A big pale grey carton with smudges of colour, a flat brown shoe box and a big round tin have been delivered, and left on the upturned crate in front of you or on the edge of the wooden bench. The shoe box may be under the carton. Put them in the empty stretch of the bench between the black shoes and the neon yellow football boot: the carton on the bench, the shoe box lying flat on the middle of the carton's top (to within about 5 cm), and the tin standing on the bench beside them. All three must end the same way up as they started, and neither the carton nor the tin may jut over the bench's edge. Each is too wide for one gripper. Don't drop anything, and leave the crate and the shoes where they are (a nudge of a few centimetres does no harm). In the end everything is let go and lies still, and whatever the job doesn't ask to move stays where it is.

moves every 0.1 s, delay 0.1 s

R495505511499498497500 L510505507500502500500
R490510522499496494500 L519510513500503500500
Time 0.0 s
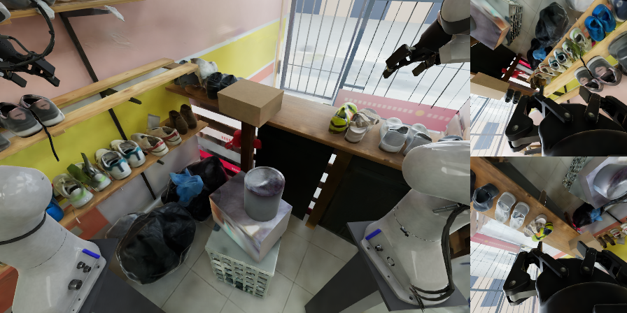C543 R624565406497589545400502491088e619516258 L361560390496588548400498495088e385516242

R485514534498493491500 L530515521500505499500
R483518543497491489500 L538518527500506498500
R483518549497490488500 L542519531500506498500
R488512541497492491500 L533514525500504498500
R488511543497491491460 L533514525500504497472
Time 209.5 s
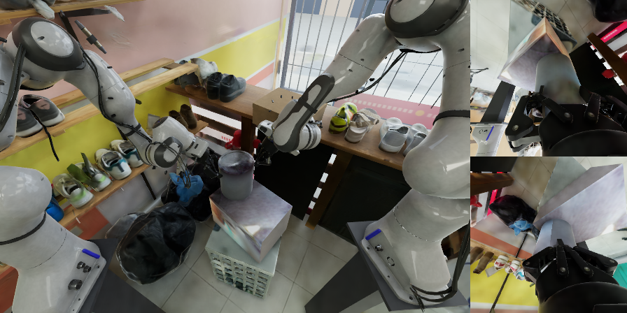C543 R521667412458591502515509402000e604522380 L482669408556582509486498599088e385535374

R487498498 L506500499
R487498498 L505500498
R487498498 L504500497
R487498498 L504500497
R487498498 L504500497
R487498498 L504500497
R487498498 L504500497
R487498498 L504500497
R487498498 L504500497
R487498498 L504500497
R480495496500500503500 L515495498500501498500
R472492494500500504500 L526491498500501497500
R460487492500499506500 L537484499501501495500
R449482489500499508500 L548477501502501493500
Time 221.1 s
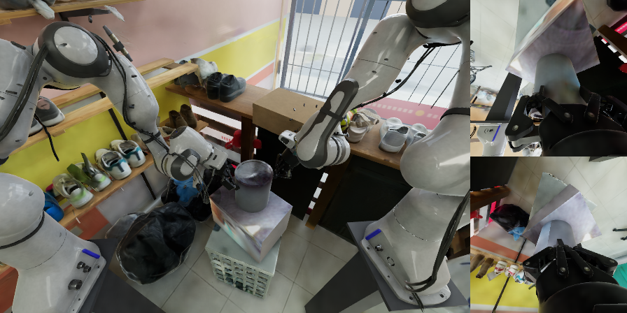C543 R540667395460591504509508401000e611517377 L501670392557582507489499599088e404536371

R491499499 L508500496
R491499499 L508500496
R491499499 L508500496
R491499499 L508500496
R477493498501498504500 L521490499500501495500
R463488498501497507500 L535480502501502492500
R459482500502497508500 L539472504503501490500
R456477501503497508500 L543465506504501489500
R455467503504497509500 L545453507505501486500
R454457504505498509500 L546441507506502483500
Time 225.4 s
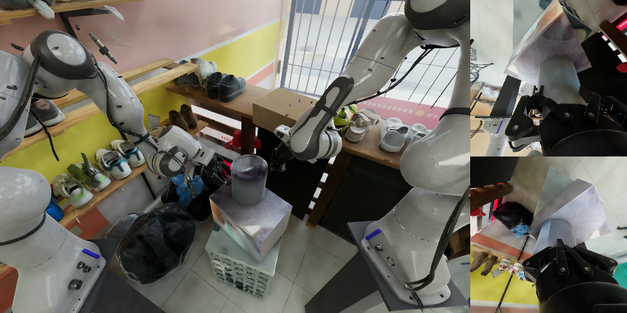C543 R535666403458590504509509401000e612518379 L492672398563578505491500600088e388542377

R504500501 L500499498
R503499501 L499499498
R503499501 L499499499
R503499501 L498499499
R503499501 L498499499
R502499501
R502498500
R501498500
R501498500
R501498500
R501498500
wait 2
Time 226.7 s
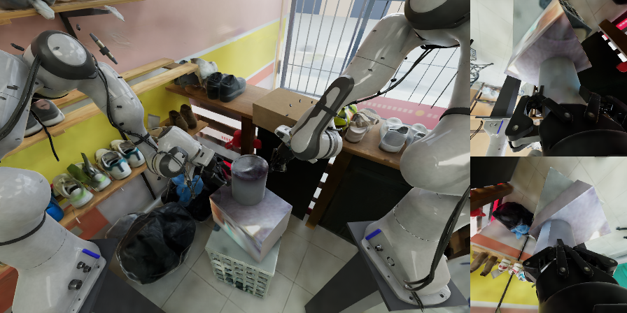C543 R536667403458591504509509401000e612518379 L492671398563577506491500600088e388542377

hold
R501500498
R501500498
hold
hold
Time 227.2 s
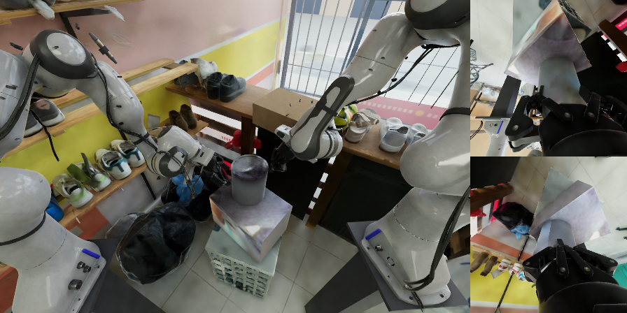C543 R536667403458591505509509401000e612518378 L492671398563578506491500600088e388542377

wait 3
R501502500 L505499503
R502503501499501500500 L509498506499500499500
R503503501 L510498506
R499503500 L512499506
R494503499 L513500505
R491503498 L515502504
R488503498 L516503503
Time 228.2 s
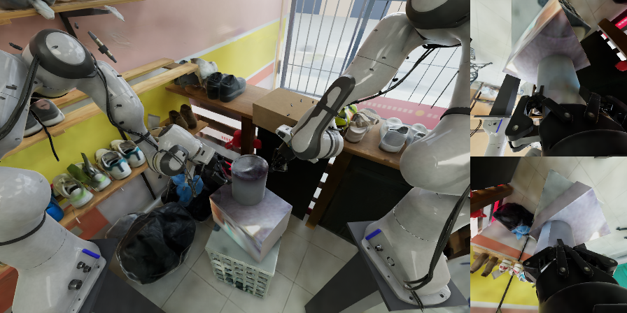C543 R537667403458591505509509401000e613518378 L493670399563577506491499600088e388542377

R485503498 L518504502
R485503499 L518504502
R487503501 L515505502
R490503503 L512506502
R490503503 L510506502
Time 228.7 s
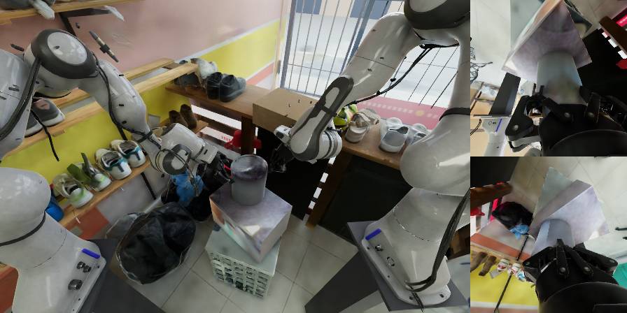C543 R535667402458591504510509401000e612518378 L496669400564577506491499600088e389542377

R490503502 L509506502
R490503502 L509506501
R490502502 L509506501
R490501501 L509505500
R490501501 L508505499
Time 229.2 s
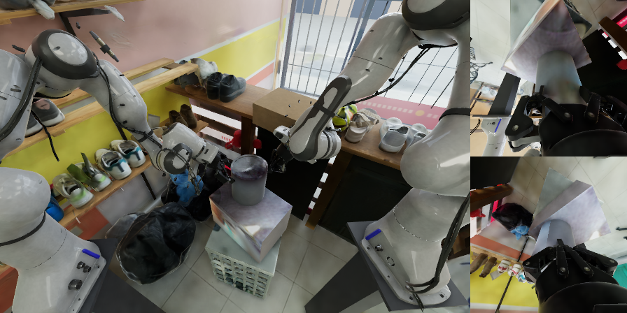C543 R535667403459591504509509401000e611518378 L496669400563577506491500600088e389542377

R490501501 L508504498
R490501501 L507504498
R490500501 L507503497
R490500500 L506502497
R490500500 L506502496
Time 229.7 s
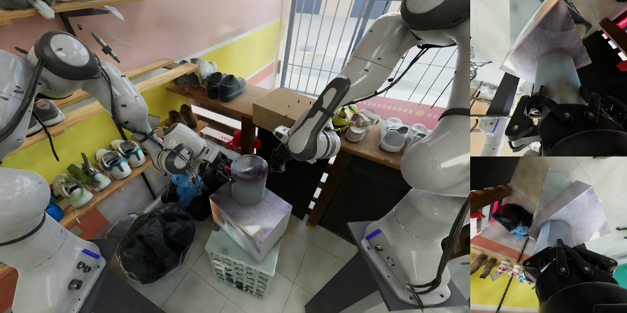C543 R535668403460591504508508401000e610518378 L497670401563577506490501599088e390543377

R490499500 L506501496
R490499500 L506501496
R490499500 L506501496
R490499500 L506501496
R490499500 L506501496
R490499500 L506501496
R490499500 L506501496
R477494498500498504500 L519492496501502497500
R465488496500497507500 L532483496502502493500
R456483496501497508500 L540475497503502492500
R447478496502497510500 L548468498503502490500
R446476497502497510500 L549465499504501489500
R445474498503497510500 L550462500504501489500
R445474498503497510500 L550462500504501486500
R445474498503497510500 L551463500504501484500
R445474498503497510500 L551462499505501480500
R445474498503497510500 L551462499505501476500
R445474498503497510500 L551462498505501474500
R445474498503497510500 L550461498505501472500
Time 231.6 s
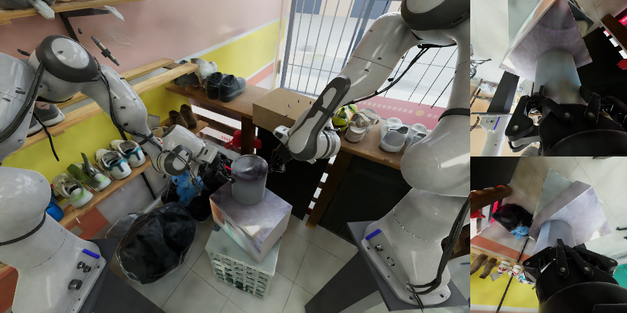C543 R535667403460591504508508401000e610518378 L497670401567574506490501599089e386547378

R445474499503497510500 L549461498505502472500
R446475499503497510500 L549461497505502472500
R446475499503497510500 L548460496505502472500
R446476499503497510500 L547460495505502473500
R446476499502497512500 L546460495505502475500
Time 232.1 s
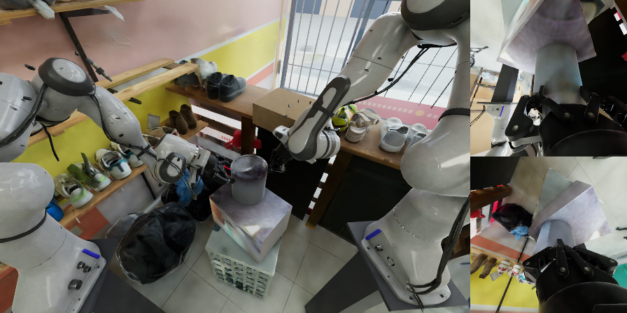C543 R535667403460591504509508401000e610518378 L498670401578562507490502599089e374561382

R445477498502497515500 L544460494505502478500
R445476497501496519500 L543460493504502482500
R444476495501496523500 L542461493504502485500
R444475495501495526500 L542461493504502488500
R444474494501496528500 L541461493503503489500
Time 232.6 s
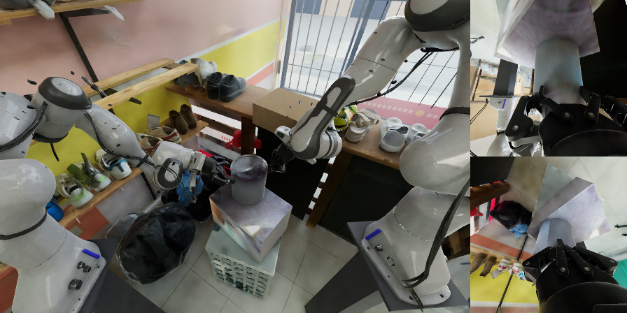C543 R535667403455589502509507401000e616521381 L498670401585552508490502599089e364575381

R444472492501496529500 L541461493503503489500e508514501
R443471491501496529500 L541461494503503489500
R445469491501496526500 L541461493503503489500
R446468490501496524500 L540460493504503490500
R447468492503497515500 L538461493503503494500
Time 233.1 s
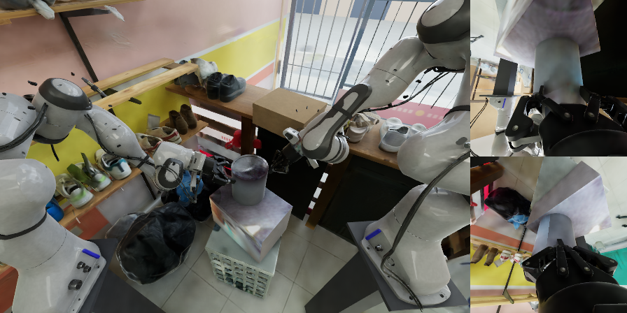C543 R535668403441581500509507401000e633531386 L499669401586551508490502599089e365575381

R450469493504498506500 L538462494503503499500
R450470496505498498500 L538463494503503502500
R451472497506499492500 L538464495503503506500
R449472497507499492500 L539464495503503505500
R448473497506498494500 L540464495504503504500
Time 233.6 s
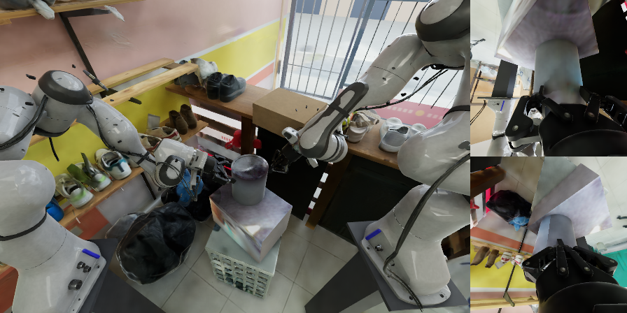C543 R535668403446584501508507401000e629529385 L499670401582557507489502599089e368569382

R459480496504498497500 L531474494503503503500
R469488496502498500500 L522485494502503502500
R480493497501499501500 L513493494501502502500
R491498498500500501500 L504500494500502502500
R491498498 L504500494e506495500
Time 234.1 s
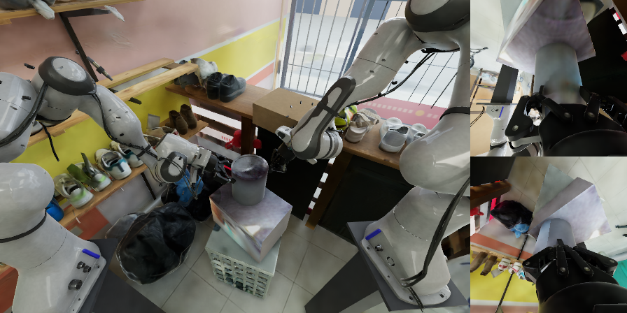C543 R536668403456590503509508401000e615520381 L498670401577563507490501599089e375560382

R491498498 L504499494
R491498498 L504499494
R491497498 L504499494
R491497498 L504499494
R491497498 L504499494
R491497498 L504499494
R491497498 L504499494
R491497498 L504499494
R491497498 L504499494
R491497498 L504499494
R491497498 L504499494
R491497498 L504499494
R483495499501499503500 L513495496500502500500
R475492500501498504500 L521490497501502499500
R467488499501498506500 L528484497501502497500
R459484498502497507500 L535478497501502496500
R453480498502497508500 L540472498502502495500
R447477498503497509500 L545467498502502493500
R445474499503497509500 L547462499503502492500
R444471500504497510500 L548458500503502492500
R443468501504497510500 L549454500504502491500
R443464502505497510500 L550449501504501491500
R442459502505497510500 L549443500504501491500
R442460501504497510500 L549444500504502491500
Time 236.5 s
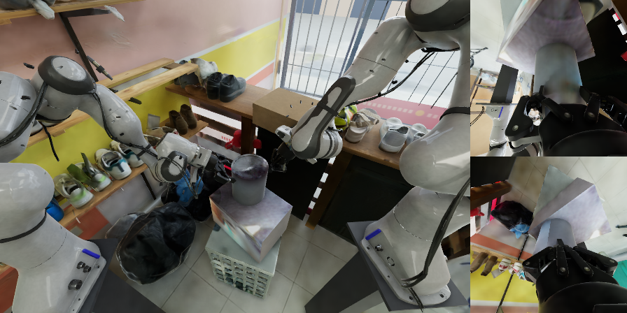C543 R536667404456590503509508401000e615520380 L498670402577563507490501599089e375560382

R442462499504497510500 L549445498504502490500
R443465496503498511500 L550447496504502490500
R443467495502498511500 L550448494503502490500
R443469494502498511500 L550448494503502490500
R444469494502498511500 L550448494503503490500
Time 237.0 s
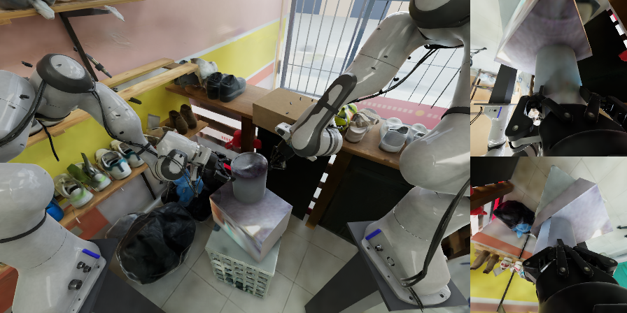C543 R535665405456590505509509401000e615518379 L498669403577564508489500599089e376558382

R444470494502498511500 L551448494504503490500
R444470494502498511500 L551448494504503490500
R444470494502498511500 L551447494504502490500
R444470494502498511500 L551447494504503490500
R444470494502498511500 L551447494504503490500e512495500
R444470494502497511500 L551447494504503490500e511496500
R444470494503497511500 L550447493504503489500
R500500500500500500500 L500500500500500500500
R500500500
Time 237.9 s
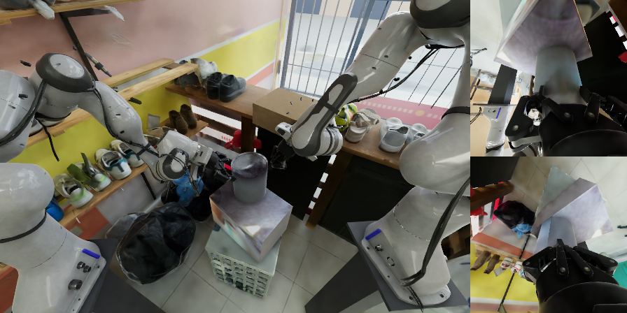C543 R536665406456590505508509401000e615518379 L498669403576565508489501599088e376558382

R499505500 L501503501
R498503500 L500502501
R497502499e499504503 L498502500
R495501498 L497500500
R495500498 L497499500
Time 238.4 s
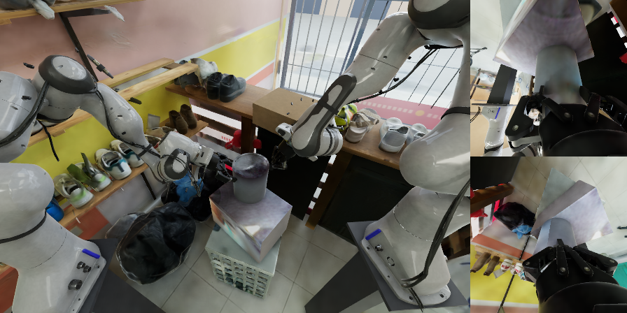C543 R537666406457590505508509401000e615518379 L499670403576565508488502599088e377559382

R495500498 L497499500
R495500498 L497498500
R498500498 L493498500
R501500499 L490498499
R504500499 L487498499
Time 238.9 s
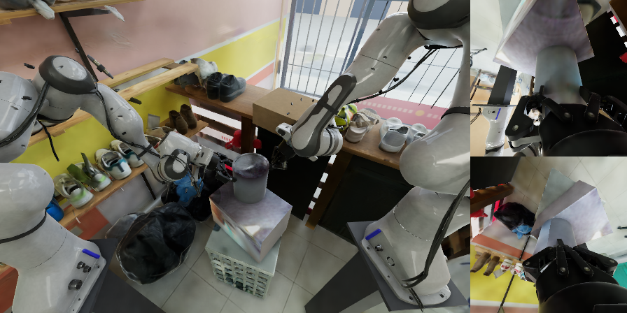C543 R537666406457590505508509401000e615518379 L499671403576565508489501599088e376560382

R507500499 L485498499
R506503498500499503500 L486498497501501500500
R506505497500499504500 L487497496503503500500
R505505497500499504500 L489497497503503499500
R505504497500499503500 L489496499
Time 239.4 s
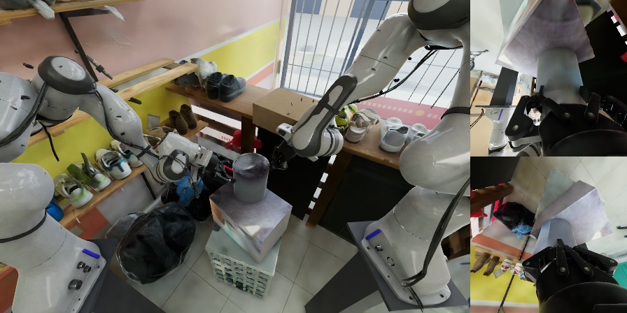C543 R537667406457590504508509401000e616519379 L498671402576565507491500600088e375560382

R504502498 L490496501
R504501499 L490496501
R504500499 L490495501
R504500499 L491495501
R504500499 L491496501
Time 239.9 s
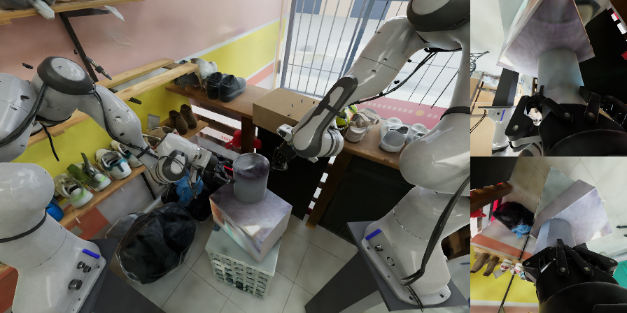C543 R537667406456590504508508401000e617520381 L497671402576564507492499600088e374560382

R504500499 L494497501
R504500499 L497497500
R504500498 L501498499
R504499498 L502498499
R503499498 L502499500
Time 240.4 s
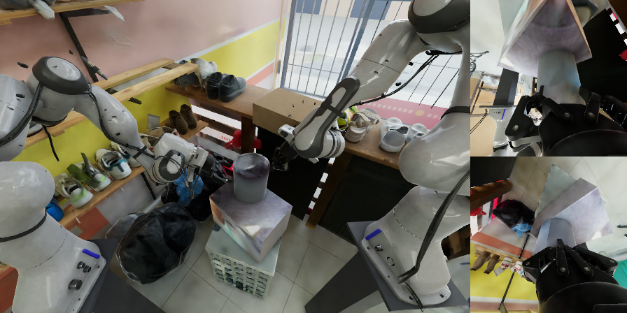C543 R538668406454589504509509401000e619522382 L495670402577564507492498600088e372560382

R503499499
R503499499
R503499500
R503499500
R503499501
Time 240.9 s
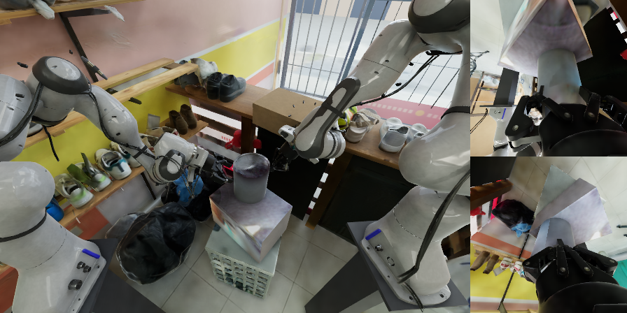C543 R538668405454589504509509401000e619522382 L495670402577563507492498600088e372560382

R503499501
R502499501
R502499501
hold
hold
hold
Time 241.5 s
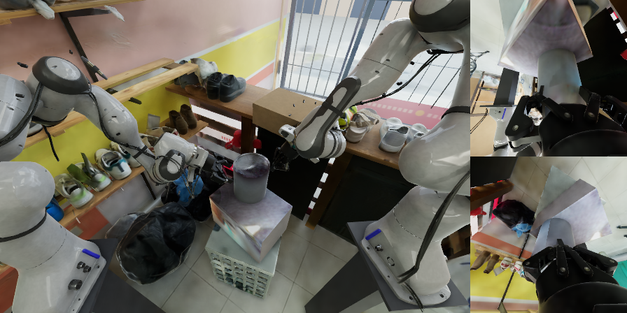C543 R538667405454589504509509401000e619521381 L495670402577564507493498600088e372560382

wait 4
R502502503499501499500 L504502502498499501500
R503503506498502499500 L507503504497498502500
R502503506 L507502504498498502500
R498502505 L509501504
R493501504 L509500502
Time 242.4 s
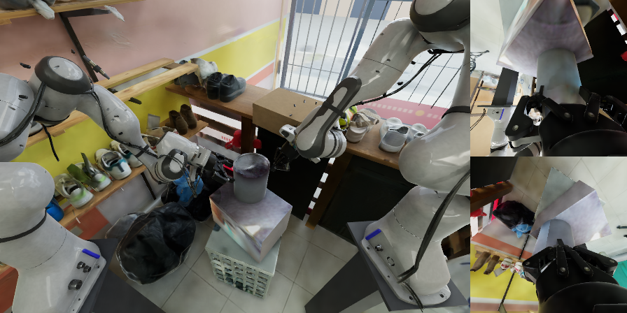C543 R539668406455589504509509401000e619521381 L497671403576564506492500600088e373560382

R489501503 L508501502
R486501502 L508501502
R484501502 L508502502
R484502502 L508501501
R488502502 L507501500
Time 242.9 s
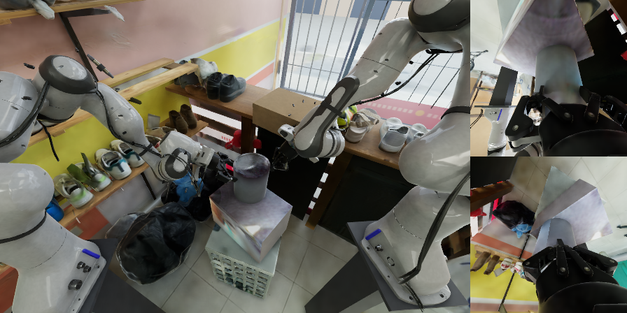C543 R538667406455589504508509401000e618521381 L500671404576565507491500600088e377560382

R488502502 L507501498
R488501502 L507501498
R488501502 L507500497
R488501502 L507500497
R488501502 L506500497
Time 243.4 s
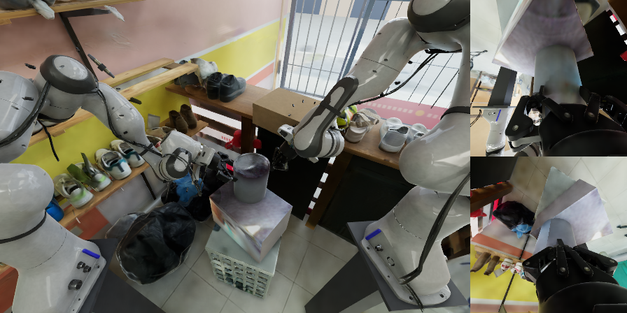C543 R538668406455589504508509401000e618521381 L500671404575565507491500600088e378559382

R488501501 L506500497
R488500501 L507500497
R489499500 L507500496
R489499500 L507500496
R489499500 L507500496
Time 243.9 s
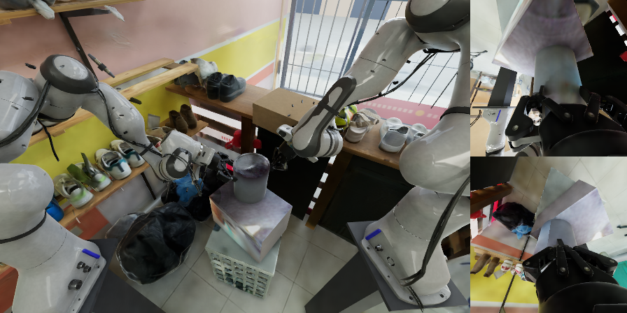C543 R538668406456590504508508401000e616521381 L500671404575566507490500600088e378559382

R489499500 L507500496
R489499500 L507500496
R478493498500499503500 L517491495500501496500
R467488497501498506500 L527482495500501494500
R457484495501497508500 L535476494501501492500
R447479494501497509500 L544469494501501491500
R443478493501496510500 L546468494501501490500
R440477492501496511500 L549467494501501490500
R439477492501496511500 L549466493501501490500
R438477491501496511500 L550466493501501490500
R437477491501496511500 L551466493501501489500
R436477491501496511500 L552465493501501489500
R435476490501496511500 L552465493501502489500
R434476490501496512500 L553464493501502489500
R433476490501496512500 L554464493501502489500
R432475490501496512500 L555464493501502489500
R431475489501496512500 L555463492501502489500
R430475489501496512500 L556463492501502489500
R429475489501496512500 L557463492501502488500
R428474489501496513500 L558462492501502488500
R427474488501496513500 L558462492501502488500
R426474488501496513500 L559461492501502488500
R425473488501496513500 L560461492501502488500
R424473487501496513500 L561461491501502488500
R423473487501496513500 L561460491501502488500
R422472487501495514500 L562460491501502487500
R421472487501495514500 L563459491501502487500
R420472486501495514500 L564459491501502487500
R419471486501495514500 L564458491501502487500
R418471486501495514500 L565458491501502487500
R417471485501495514500 L566458491501502487500
R416471485501495514500 L566457490501502487500
R415470485501495515500 L567457490501502487500
R414470484501495515500 L568456490501502486500
R413470484501495515500 L569456490501502486500
R412470484501495515500 L569456490501502486500
R411469484501495515500 L570455490501502486500
R410469483501495515500 L571455490501502486500
R409469483501495515500 L572455490501502486500
R409469483501495516500 L572454490501502486500
R408469482501495516500 L573454489501502486500
R407468482501495516500 L574454489501502486500
R406468482501495516500 L575453489501502485500
R405468481501495516500 L576453489501502485500
